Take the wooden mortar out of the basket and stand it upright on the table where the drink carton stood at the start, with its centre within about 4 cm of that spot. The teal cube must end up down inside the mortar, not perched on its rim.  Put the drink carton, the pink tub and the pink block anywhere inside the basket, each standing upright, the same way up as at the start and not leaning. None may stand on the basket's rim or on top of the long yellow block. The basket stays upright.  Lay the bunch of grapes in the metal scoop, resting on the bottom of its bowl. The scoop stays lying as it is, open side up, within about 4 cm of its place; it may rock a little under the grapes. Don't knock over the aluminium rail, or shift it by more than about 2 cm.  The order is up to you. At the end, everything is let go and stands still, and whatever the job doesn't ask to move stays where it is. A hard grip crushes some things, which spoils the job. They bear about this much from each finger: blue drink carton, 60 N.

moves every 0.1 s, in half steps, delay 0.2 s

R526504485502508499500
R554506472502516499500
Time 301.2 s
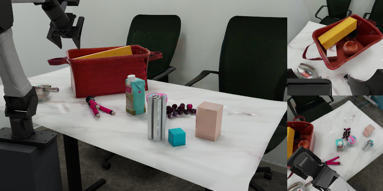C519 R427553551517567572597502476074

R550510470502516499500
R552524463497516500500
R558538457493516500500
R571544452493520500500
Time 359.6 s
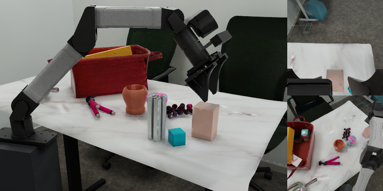C519 R549576467558575468450502413073

R475548496499500508500
R485520496
R488504497
R486502498
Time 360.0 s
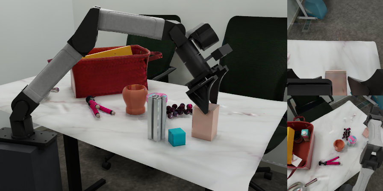C519 R549586468557576468450501413073

R489496498
R492496499
R490498497
R490504497
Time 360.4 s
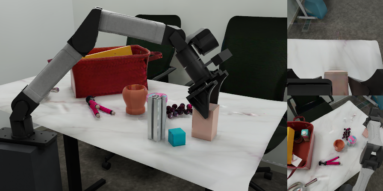C519 R550590467557576468450501413073

R489504498
R488500497
R486500498
R486498498
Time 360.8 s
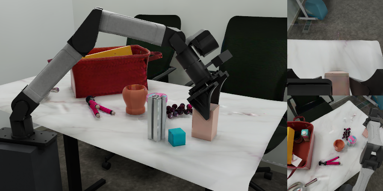C519 R550591468558575468451501413073

R488498497
R488498497
R486498498
R486498498
R486498498
R486496498
R486496498
R486496498
R488494497
R489494498
R490490497
R492488499
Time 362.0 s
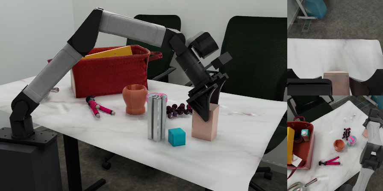C519 R550592467557576468450501413073

R492488499
R492488499
R492488499
R492488499
R494484499
R497480500
R499478498
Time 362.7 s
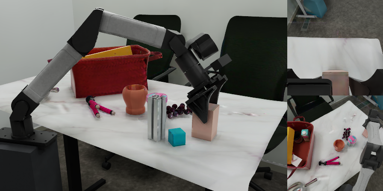C519 R549593467556577468450500413073

R500480500
R500480500
R500482500
R500482500
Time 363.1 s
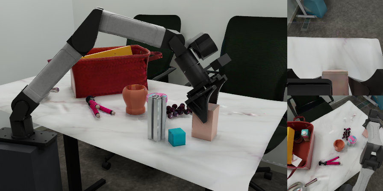C519 R548593467556576468450500413073

R500482500500502497460
R500482500500502497460
R500482500500502497460
R502482499500502497460
R502482499500502497460
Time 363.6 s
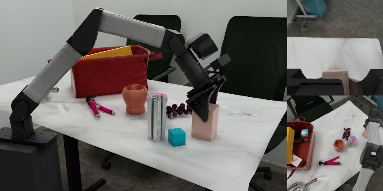C519 R548593467556577468451500413057

R502482499500502497460
R510456500502502489490
R521428502501502482490
R516396505501496482490
R512364509502492479490
R500334530502484473490
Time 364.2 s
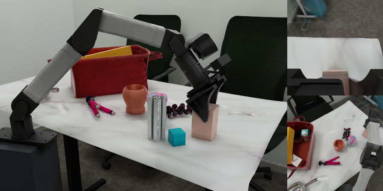C519 R548592467556577468451500413057

R504354529501486472490
R491352542502484473490
R472372569502480479490
R456384598502474483490
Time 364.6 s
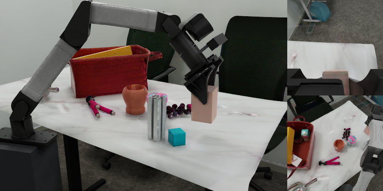C519 R547576468562573471454504411057

R443392618504472482490
R434400619505472484490
R438420601506478488490
R448436584504482489490
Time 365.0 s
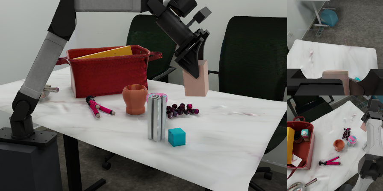C519 R540560482571568480466508406057

R452448573504486492490
R466466551504492495490
R462466553505492494490
R458460557507492492490
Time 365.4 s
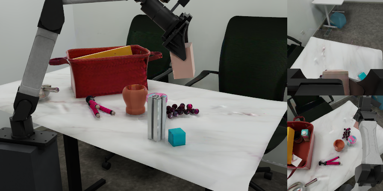C519 R532550496575565490478511403057

R449452568506490491490
R462456556506494491490
R459456556507496490490
R455460554507496492490
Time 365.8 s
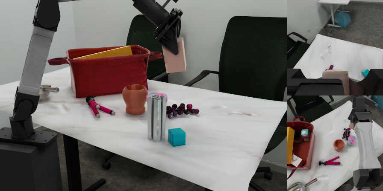C519 R526547504577564496484512402057

R448460564507494492490
R460464550507496492490
R460464550508496491490
R456466551507496492490
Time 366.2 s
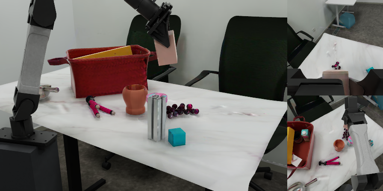C519 R519542515578562503491515402057

R447466562507494492490
R460470550506496495490
R459468548508498494490
R458464551508498494490
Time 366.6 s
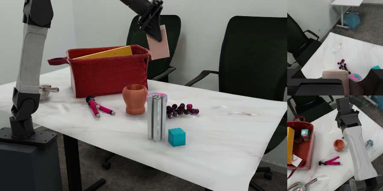C519 R513540522579561507496516401057

R452454566510496490490
R445444576513492488490
R449436578515492486490
R450434570516494488490
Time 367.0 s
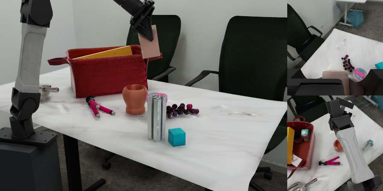C519 R505541531577563511501516401057

R451436572516496488490
R452446573514496489490
R452456576513496490490
R454470579511494494490
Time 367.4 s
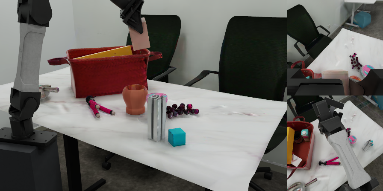C519 R496534542577560519509520402057

R457482582509494496490
R459492586508494497490
R458500587506494498490
R456502588504494499490
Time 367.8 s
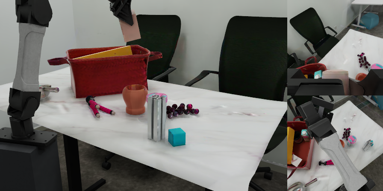C519 R487529553577557527517523404057

R455500586504494499490
R472498563506498498490
R474508562506498498490
R472518566503498498490
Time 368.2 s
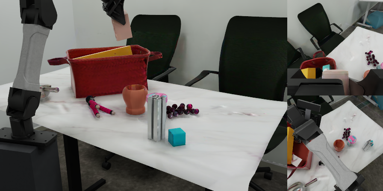C519 R478530566575558533523523406057

R462526579502496499490
R469524566
R474538559497496502490
R481548554497498502490
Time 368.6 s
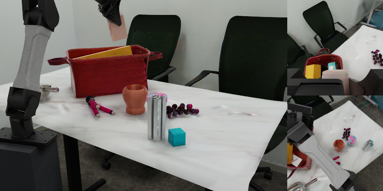C519 R473532574573558536528523407057

R478558561494496502490
R478550554
R481560552494496502490
R488566547492498503490
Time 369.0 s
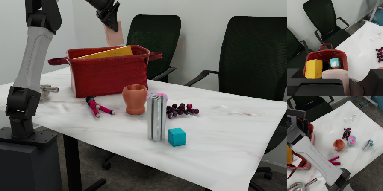C519 R469540580570562536530519407057

R489582546491496504490
R490578540489498506490
R490590537486496505490
R491596534485496506490
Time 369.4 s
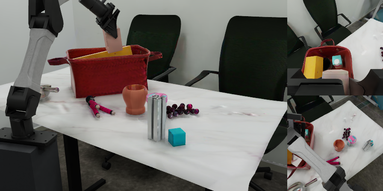C519 R468547585569564535532516407057

R491606534485494506490
R490590530486494505490
R492598526485494506490
R498602524485494506490
